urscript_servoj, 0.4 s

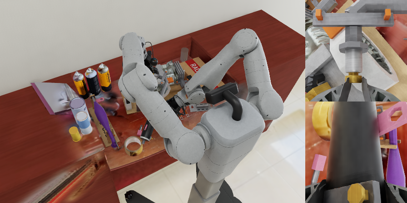R joints -144 75 135 -125 27 10 -11, 312 167 147, 21 79 -58, 19 55 81, 48. L joints 134 71 -122 -72 -60 -33 -60, 504 63 259, 5 -40 -91, -60 72 -35, 16. Camera -363 525 1178, 57 -31 -76, -48 -88 0
servoj([-2.5200, 1.3104, 2.3497, -2.1789, 0.4667, 0.1718, -0.1846]) # right
rq_move(106) # right
servoj([2.3427, 1.2464, -2.1321, -1.2503, -1.0505, -0.5795, -1.0511]) # left
rq_move(205) # left

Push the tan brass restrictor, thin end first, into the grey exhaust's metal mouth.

rq_move(240) # right
servoj([2.3313, 1.2435, -2.1304, -1.2720, -1.0458, -0.5690, -1.0379]) # left
rq_move(255) # left
